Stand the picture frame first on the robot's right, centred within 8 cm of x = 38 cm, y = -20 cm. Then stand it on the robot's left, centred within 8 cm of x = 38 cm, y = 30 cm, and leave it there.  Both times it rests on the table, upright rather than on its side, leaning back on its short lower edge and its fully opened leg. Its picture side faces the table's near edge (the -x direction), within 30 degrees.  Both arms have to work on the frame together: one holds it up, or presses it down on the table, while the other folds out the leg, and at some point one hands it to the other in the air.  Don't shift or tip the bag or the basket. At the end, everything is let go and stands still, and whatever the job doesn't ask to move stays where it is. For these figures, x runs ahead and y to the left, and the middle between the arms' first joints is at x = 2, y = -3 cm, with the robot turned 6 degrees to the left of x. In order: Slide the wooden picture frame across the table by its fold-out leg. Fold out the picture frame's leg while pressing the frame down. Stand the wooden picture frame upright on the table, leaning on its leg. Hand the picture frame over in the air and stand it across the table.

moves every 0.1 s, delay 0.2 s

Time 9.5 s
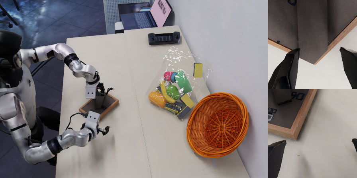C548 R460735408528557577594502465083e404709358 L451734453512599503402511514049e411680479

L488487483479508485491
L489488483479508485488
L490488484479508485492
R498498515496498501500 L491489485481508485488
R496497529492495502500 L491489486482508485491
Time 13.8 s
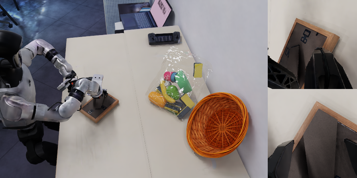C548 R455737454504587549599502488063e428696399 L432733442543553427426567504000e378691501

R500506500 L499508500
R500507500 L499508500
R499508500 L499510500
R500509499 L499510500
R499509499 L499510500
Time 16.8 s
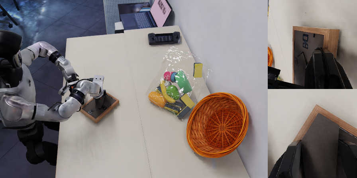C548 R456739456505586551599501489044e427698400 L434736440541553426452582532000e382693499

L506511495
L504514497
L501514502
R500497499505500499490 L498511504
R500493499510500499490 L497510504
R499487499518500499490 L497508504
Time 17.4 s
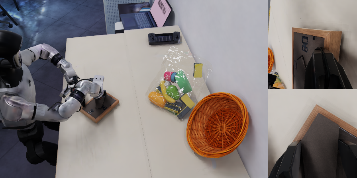C548 R456739456505585552599501489044e426699398 L436739438542550424454584530000e383696498

R500482500522500498490 L497508505502499502500
R500478499525499498490 L497509505502499502500
R500477498525499497490 L497508504502499502500
R500477496526499497490 L497507503502499502500
R500478495526499497490 L497506503502499502500
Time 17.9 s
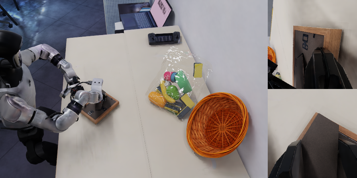C548 R456735454507567574599502488044e423706389 L436739437542549424455585529000e383696498

R500479493526499498490 L497507503502500502500
R500480491525499498490 L497507504503500502500
R500482491522500498490 L497507504503500502500
R500485491519500498490 L497507503502500502500
R500489493513500499490 L497507503503500503500
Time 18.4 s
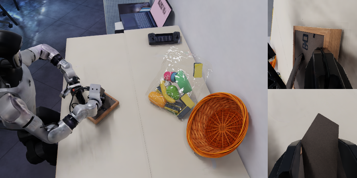C548 R456728451509537593599503489044e416713381 L436739437542548423455585529000e383696498

R500492495509500499490 L497506503502500502500
R500496498505500499514 L497506503502500502500
R500497499503500499511 L497506503502499502500
R500498499502500499510 L497507503502499502500
R499495501 L497506503502499502500
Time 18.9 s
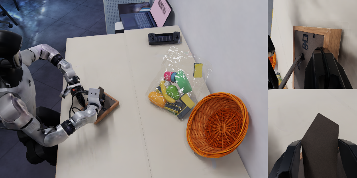C548 R456726449509526596599504489049e413715379 L436739437542548423455585529000e383696498

R499495501 L498507504503499503500
R499496501 L497507504503499503500
R498510499498499500500 L498508505503499503500
R497524497494499500500 L498508505503499502500
R498525497493500501500 L498508505503499502500
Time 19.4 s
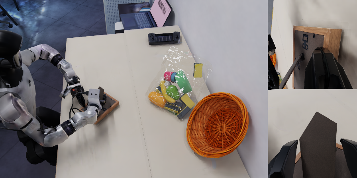C548 R456726448510525596599503489054e413715379 L436739437542548423455585529000e383696498

R498517498495500501500 L497507504502500502500
R498507500 L497507504502500503500
R499504500 L497506503502500503500
R499502501 L497506503503499502500
R499502501 L497507503503499502500
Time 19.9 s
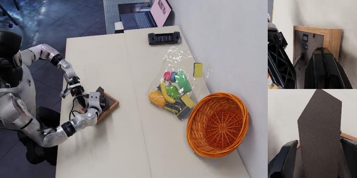C548 R456732447509531595599504489054e412715379 L436739437542548423455585529000e383696498

R499501501 L497507504503499502500
R499501501500499500460 L498508505503499503500
R499501501500499500460 L498508505503499503500
R500501500500500499460 L498508505503499503500
R500501500499500500462 L497507504502499502500
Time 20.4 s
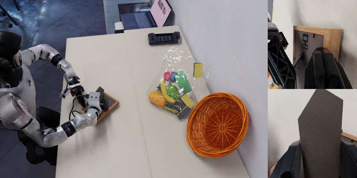C548 R456732447509531595599504490039e412715379 L436739437542549424455585529000e383696498

R500500500499500500462 L497507504502500502500
R499500500500500500462 L497507503502500502500
R500497499502500500490 L497507503502500503500
R500494499504500499490 L497506503503499502500
R500493499504500500490 L494497508502500502500
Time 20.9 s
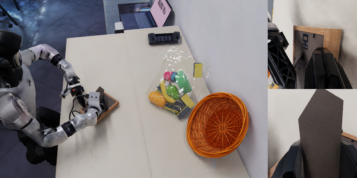C548 R456733448509531595599503490039e412715379 L436739437542548423455585529000e383695498

R500491499 L491488514502499502500
R501484498 L492481515502497500526
R502476497 L496473506499495495526
R507471487 L506466488496492487530
R512467478502501499490 L513469480496488482515
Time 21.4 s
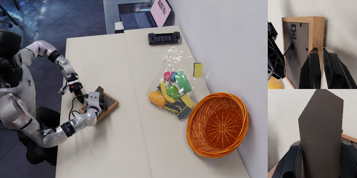C548 R456730446509530595599505489039e412715377 L433737444544555429452581533023e379692500

R515468473502502499490 L516471476497488480520
R514471476503501499490 L516473480498489482514
R512474481504501499490 L514477485498490484507
R508481488503501499490 L509483490498494489500
R507484489 L506486491499496491513
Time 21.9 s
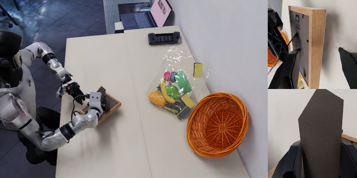C548 R460720437510530595599504488039e414711372 L438728436565542437465591524049e378695500

R506484490 L504488491499497492513
R508483490503500498490 L503487489498497492508
R507485491503501498490 L503489491499497493500
R507487492 L503489492499498494500
R506487492 L502489492498498494500
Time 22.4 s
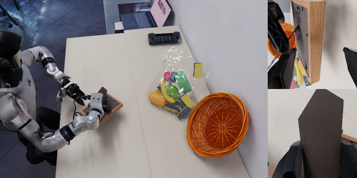C548 R462717432511530595599505487039e415709370 L440726434573536442471593522062e378700497

R505487493 L501489492498498494500e498511494
R506487493 L501489491498499494500
R505488494 L502488493499499494500
R504490496 L502488496499500495500
R504492498 L501490496498501496500
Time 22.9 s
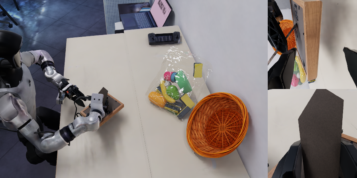C548 R463715430511529595599504487039e416708369 L441725432576533445474594521062e379704495

R503492499 L499491496498502497500
R503492499 L500491496498501497500
R503492499 L500492496498501497500
R502493499 L500492496498501497500
R501496499 L500495498
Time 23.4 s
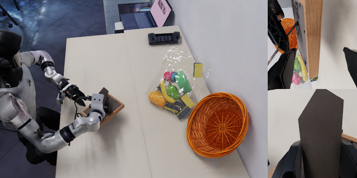C548 R464714429512529595599504486039e416708368 L441724432577532444476595520062e379704495

R501498499 L500496498
hold
hold
hold
hold
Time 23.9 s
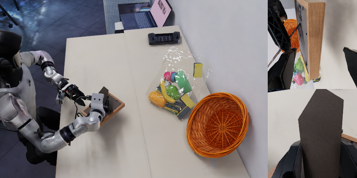C548 R464713429512527595599503487039e416708368 L441722431577529444478596519062e380706493

L508502492496500495500
L516503484492501490500
L523507481491501487496
L523510481491501487500
L519510484493501488500
L515509487494501490500
L510508492497501494500
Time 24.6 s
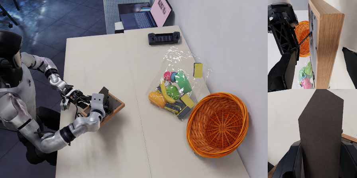C548 R464713429512528595599504486039e416708368 L449722422580506440496600504059e384712487

L507506494498500496500
L503504498499500499460
L501503499500500500460
L500502500500501500460
L500501500500501500473
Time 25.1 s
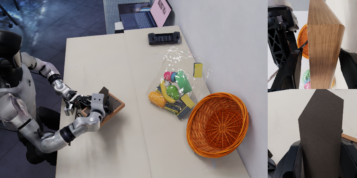C548 R464713429512527595599503487039e416708368 L452724420580499440502600501037e386714482

L500502499500501500473
L499501499500500500473
R499501500499500501522 L499501500
R499501500500500501522
R499500501500500501519
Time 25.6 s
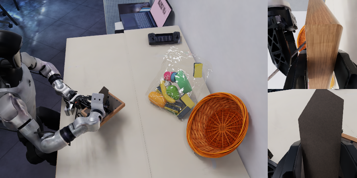C548 R464713429512527595599503486041e416708368 L453724420580499440502600501028e386714482

R500501500
L501498500
L501498500
hold
R498497486
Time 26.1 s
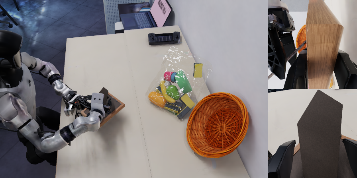C548 R464712429512527595599504487059e416707367 L452725420580499440502600501028e386714482

R497493472
R497492470
R497491469498502501500 L502496501496501505490
R497491465497504502500 L504492502493502509490
R497491462496505503500 L504490501491503512490
R498491462497506504500 L504487500490503512490
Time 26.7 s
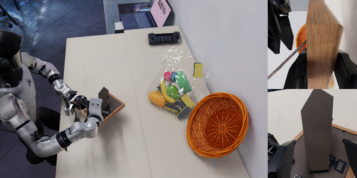C548 R463710416514530594599505484059e413705361 L453725421580501440497600498028e386714483

R498491460496506504500 L504487500490503513490
R498492461496506504500 L504487500490503512490
R498491461496506504500 L504487500490503512490
R499492459496507505500 L504486500490503512490
R500492459496507505500 L504486501490503512490
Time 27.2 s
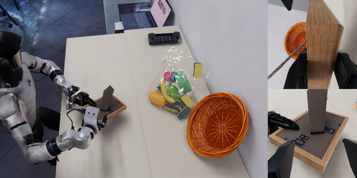C548 R462707402519536591597509476060e409700353 L455721421578507437481597487028e387712484

R499492458496507505500 L504486501490503512490
R499492457496507505500 L504486500489503512490
R499493458496507504500 L504486500490503512490
R499493458496507504500e490474487 L504486500490504512490
R499493456495507504500e490472488 L504486499489504512490
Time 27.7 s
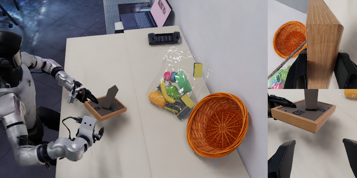C548 R461703383524544586593515466060e405692347 L457717422574513434461588474028e389710485

R499492459495507504500 L504486500489504511490
R499496475498504503500 L505487500488503514490
R499500487499503502500 L505487499487504516490
R499501494 L506488498486504518490
R500501496e496490497 L506489498485504518490
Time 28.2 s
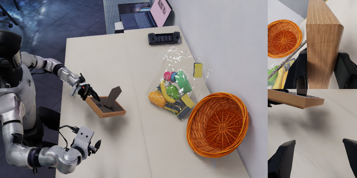C548 R460701370528549583590517459060e403684344 L459712422568517429444574463028e391709485

R500500496e496488497 L505491497485504519490
R500500496 L505492496485504518490
R500501498 L504494494485504518490
R500500498 L504496493485504518490
L504498492485505518490
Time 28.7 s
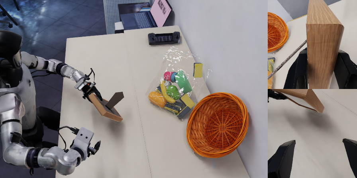C548 R460701369528549582589517459060e402682343 L461711421560520423425547453028e395709482

L504499491485505518490
L503499490485505518490
Re499491499 L503499490485505518490
Re499490499 L502499490484505518490
L503499490484505518490
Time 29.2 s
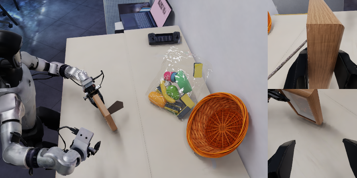C548 R460701369529550582589517458060e402681343 L463713417552520417414514450028e398709478

L502498489484505518490
L503497489484505517490
L500496492489504511490
L500496493490504510490
L500496493489505511490
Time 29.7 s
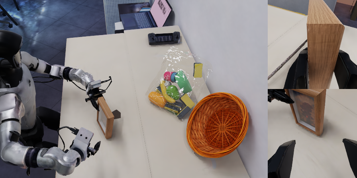C548 R460701369529550582589517458060e401679343 L465715414545515412414482452028e401709473

L500496492489504511490
Re500492500 L500497492488504512490
Re500492500 L499496491488505512490
L500496491488505511490
L499494494492504506490
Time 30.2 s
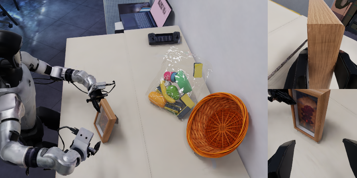C548 R460701369529551581589517458060e401678343 L465716412541512410418462458028e403709470

L498492496495503502490
L497491496497503499490
L497491496497503499490
L497491495497503499490
L497491495497503499490
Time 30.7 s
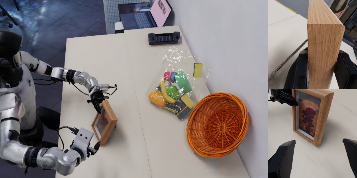C548 R460701369529550582589517458060e401678343 L466717411540510409420455460028e404709468

L498492497497502499490
L499495498
L499497499
L500498499
hold
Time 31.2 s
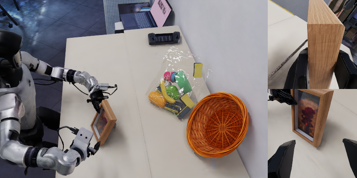C548 R460701369529550582589517458060e401677343 L465715410538508408419454463028e404708468

hold
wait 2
L500503500
L500506500
L500508500
L500511501
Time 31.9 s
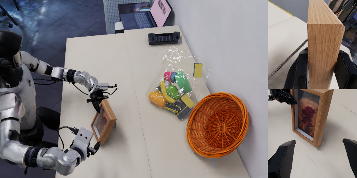C548 R460701369529550582589517458060e401677343 L465715410538507408419455463028e404708468

L500512501
L500511501
L500511501
L499512501
L499512501
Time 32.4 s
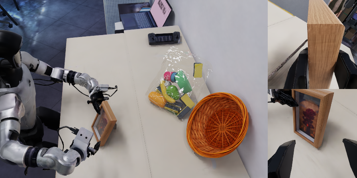C548 R460701369529550582589517458060e401677343 L465717410538506408418455464028e404709467

L499515501
L499517501502500503490
L499517501503500503490
L500500500500500500490
hold
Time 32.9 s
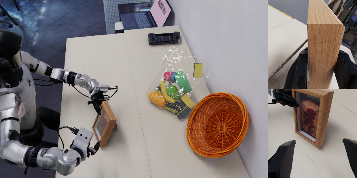C548 R460701369529550582589517458060e401677343 L466717410537503407417457465028e404709466

hold
hold
L498502500
L495503499
L495503498
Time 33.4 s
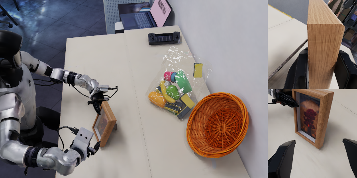C548 R460701369529550582589517458060e401677343 L466717409537503407417457465028e404709466

L496502498500500500537
L498503499501500500537
L499503500501500500531
L500506501501500501511
L500506501
